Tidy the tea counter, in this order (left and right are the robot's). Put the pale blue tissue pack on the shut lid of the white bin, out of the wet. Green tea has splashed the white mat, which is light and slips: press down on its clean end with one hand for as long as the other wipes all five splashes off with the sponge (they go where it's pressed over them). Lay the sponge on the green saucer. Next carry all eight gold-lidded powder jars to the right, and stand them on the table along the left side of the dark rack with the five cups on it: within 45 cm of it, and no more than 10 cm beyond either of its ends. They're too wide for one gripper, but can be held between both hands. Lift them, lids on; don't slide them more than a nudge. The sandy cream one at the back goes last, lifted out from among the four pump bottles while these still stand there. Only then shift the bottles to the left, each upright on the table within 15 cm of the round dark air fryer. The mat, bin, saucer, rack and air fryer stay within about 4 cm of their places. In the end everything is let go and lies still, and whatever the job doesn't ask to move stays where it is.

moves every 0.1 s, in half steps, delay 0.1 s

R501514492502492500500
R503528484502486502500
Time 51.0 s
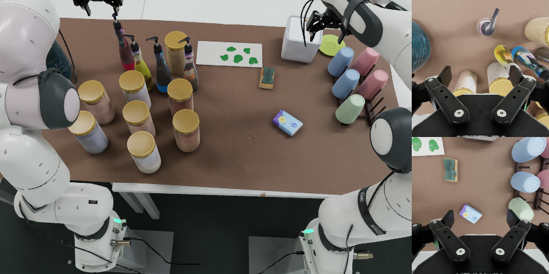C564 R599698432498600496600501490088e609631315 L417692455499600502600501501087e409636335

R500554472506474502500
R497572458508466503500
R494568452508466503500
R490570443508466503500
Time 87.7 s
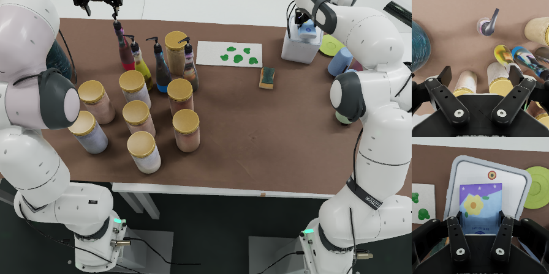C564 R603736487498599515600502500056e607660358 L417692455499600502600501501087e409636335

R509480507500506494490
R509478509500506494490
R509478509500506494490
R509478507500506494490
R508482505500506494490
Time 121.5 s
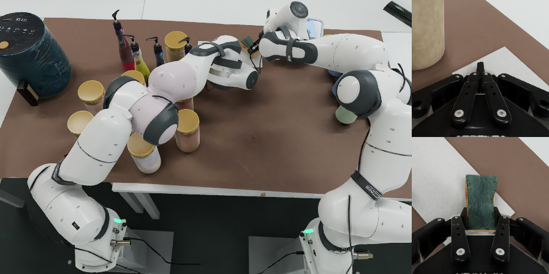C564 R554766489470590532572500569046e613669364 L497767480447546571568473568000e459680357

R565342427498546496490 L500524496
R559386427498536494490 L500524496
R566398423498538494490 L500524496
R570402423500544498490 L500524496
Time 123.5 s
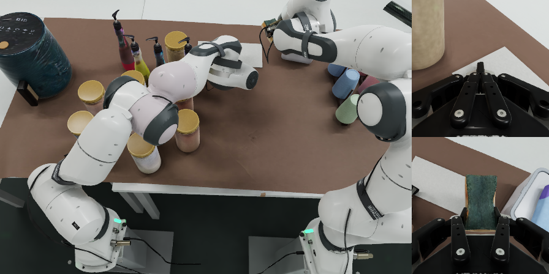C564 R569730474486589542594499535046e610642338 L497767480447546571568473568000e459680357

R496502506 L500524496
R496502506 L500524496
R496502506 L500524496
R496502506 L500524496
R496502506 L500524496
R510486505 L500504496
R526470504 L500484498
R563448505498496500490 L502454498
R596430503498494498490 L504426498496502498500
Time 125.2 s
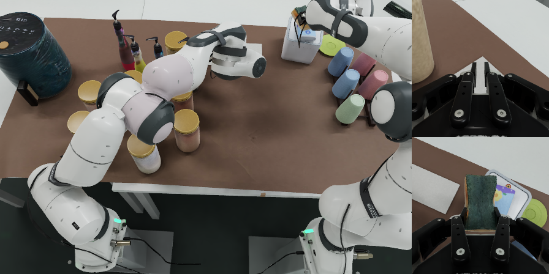C564 R598718479484589543593499536046e617640334 L506748480453548574574476563014e457673354

R571492509496494498490 L527416462480516503510
R573496513496494498490 L521412454478518506509
R582500520496494500490 L522406448476522506508
R565502517496494500490 L512420451478518504500
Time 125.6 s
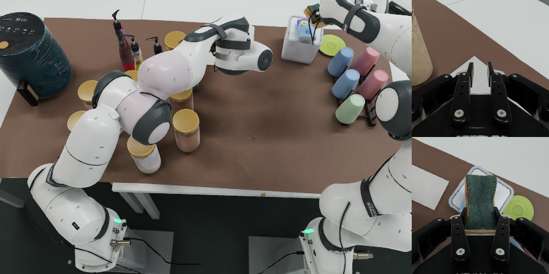C564 R610716480485589542593498536046e620640335 L513738478458552575580481558024e456668351

R568506521496494500490 L502420442476518504510
R570508523496494500490 L495418434474522506509
R578510526496494500490 L493412426472524506508
R564508521496494500490 L489424435478520506500
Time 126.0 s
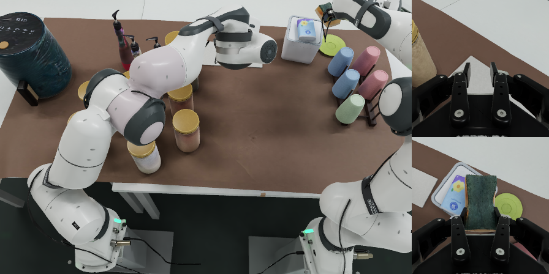C564 R621717482485590542593498537046e623643337 L516728473463556574585487552034e453662348

R564516523496494500490 L483422429478522506509
R564524525496492500490 L478424421476524506509
R572530529496492500490 L476418414474526506508
R558526524496492500490 L474430424478522506500
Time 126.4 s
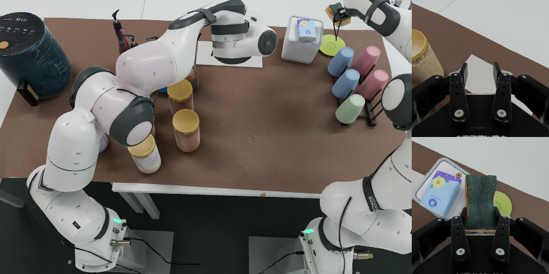C564 R632720485485590541593498538046e628646341 L517718467469561573590493544042e448654344

R554538526496492500490 L468426420478522506509
R548550526496490500490 L466428416478524506509
R550562528494490500490 L465424408476528506507
R540552523496490500490 L466434420480524505500
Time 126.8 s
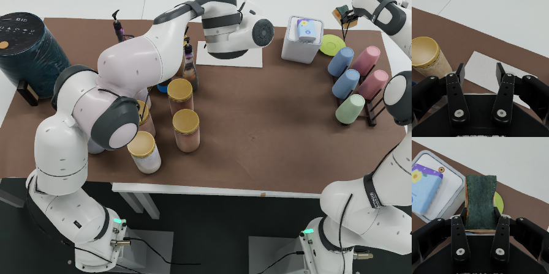C564 R641726488484590541592498539046e632651345 L516708460475566570593498536051e442647338

R528562524496490500490 L464432416480524505509
R518570525496488498490 L463432410479526508509
R514582525496488496490 L463428405477530508508
R510566523496490496490 L464440418482526505500
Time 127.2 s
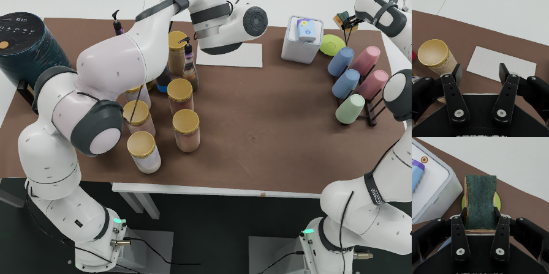C564 R646736491482590539591500542046e635657350 L514699453480572567597502526060e435641332

R504570524498490494490 L462442419482526505508
R496576524498490494490 L464448416481528507508
R490586525497490492490 L463448412477532508508
R492568521497490492490 L468458426482526507500
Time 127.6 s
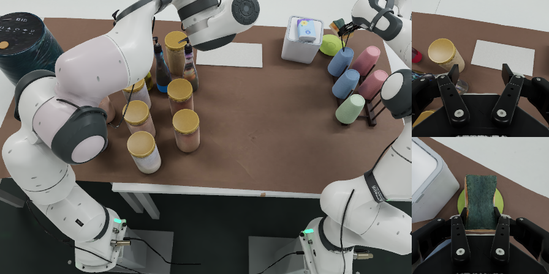C564 R646747493479591537589502545046e638663354 L512692445486577563599506514068e429637326

R494572521499492490490 L464460422479532508507
R497574518499492490490 L464466416473538510507
R501568514499492488490 L464480418469544512514
R503564510499492488490 L462490427469546512508
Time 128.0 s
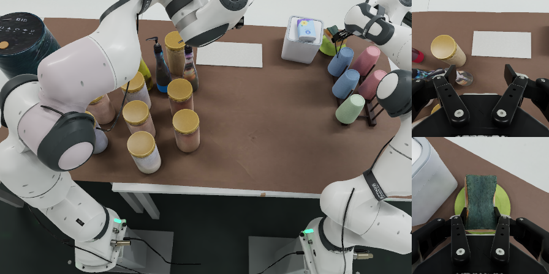C564 R644758494478591536589503546046e638668358 L510687439493583556600509499075e425634322

R505542510499494490490 L467506440473538510507
R505522508499494490490 L472516452479532510500
R505508508499494490490 L477512460484522507500
R505502508499494488490 L481504461490516505500
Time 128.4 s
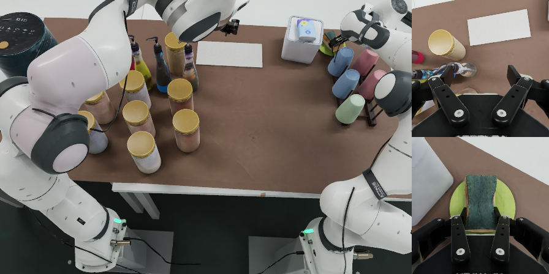C564 R644765495478591536589503546046e639671359 L508688435498588547598512481082e423633320

R504502506499494488490 L483496463492510503500
R504504506497494490490 L483494465494508502500
R502504504497496492540 L483492465494508502500
R500504502498496494540 L483492465494508502500
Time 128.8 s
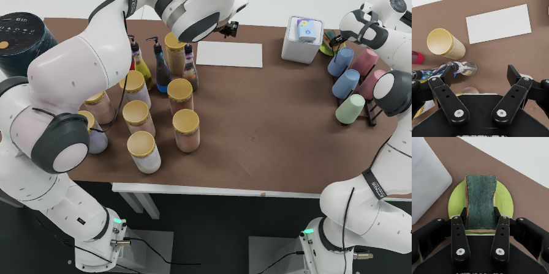C564 R644764495480591536588500548046e638671360 L508689435499589545597512479082e423633320

R500504500498498498540 L484492469496506502500
R502504498498500500532 L484492475
R502502496498500500520 L489494485
R502502496498500500509 L495500492
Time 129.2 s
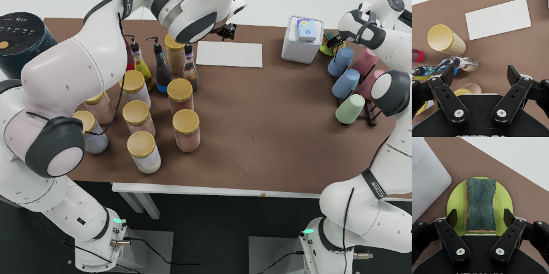C564 R644765496482592536587498549084e637672360 L506688431499590544596513476082e421632317

hold
L504504504
L506502506
L506500506
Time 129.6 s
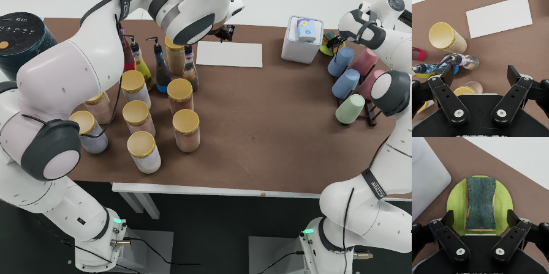C564 R645765496482592535587499549088e638672360 L505688430499590544596513476082e420632316

L506500506
L506500506
L506500506
R500484498 L506500506
R502470494 L506500506
R503456492 L506500506
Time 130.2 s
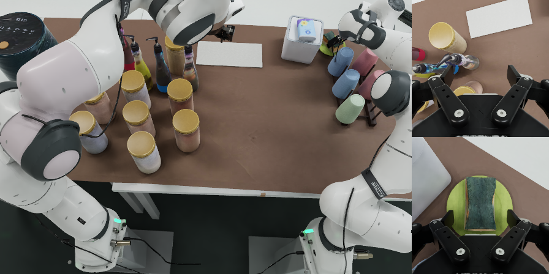C564 R645765496482592535587499549088e638672360 L505688430499590544596513475082e420632316

R503448488 L506500506
R501446484 L506498506
R501450482 L504498506
R501458482 L504498504
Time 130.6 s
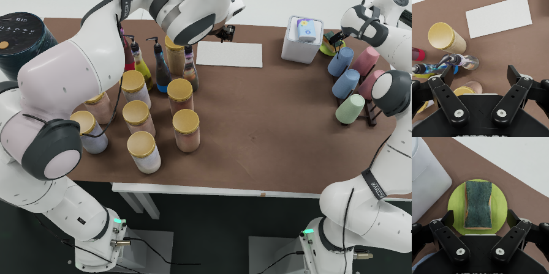C564 R645759496482592536587498549088e637670359 L505688430499590544596513475082e420632316

R501464480
R499470480
R497470480
R497470480
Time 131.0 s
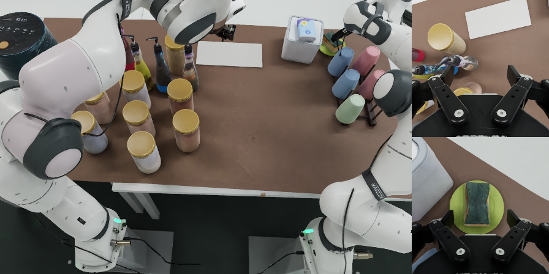C564 R646755496483592535587497549088e637668358 L506688431499590544596513475082e421632317

R495474480
R495478482
R495484482
R495486482
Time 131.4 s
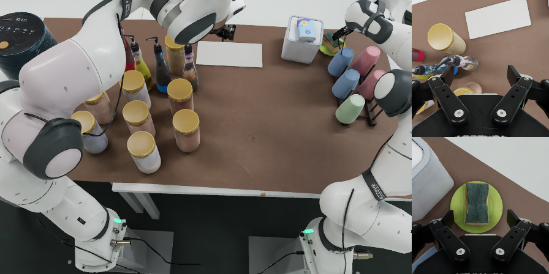C564 R646753496483592535587497549088e637667358 L506688431499590544596513475082e421632317

R495488482
R495488482
R495490482
R495492484
R493496488
